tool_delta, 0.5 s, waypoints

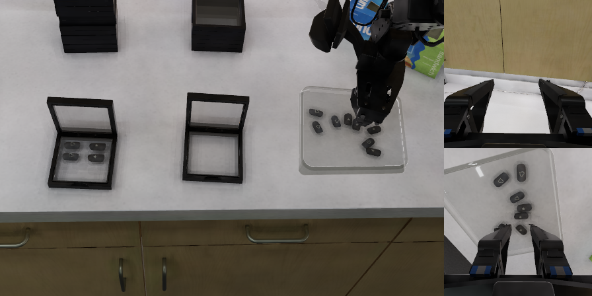R 284 659 520, 2 100 5, 29 -5 96, 28. L -367 214 219, -27 -10 96, 96 2 28, 65. Camera 701, 7 83 55, 100 -9 0

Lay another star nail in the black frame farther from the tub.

R502500503500501500499 L500500500500500500500
